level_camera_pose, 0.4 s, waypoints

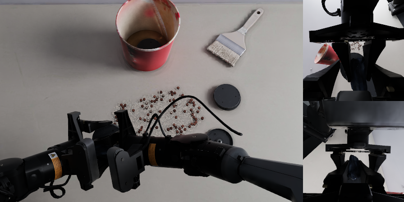R -114 683 185, -87 47 17, -15 -56 82, 27. L -98 693 205, 72 51 46, 12 57 -81, 73. Camera 850, -1 92 40, 100 1 0
R471671296413547517485444582027 L475673301572551546512557419073

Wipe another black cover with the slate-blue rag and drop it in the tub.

R484669300413546518487444582000 L475674301571552547513556418032
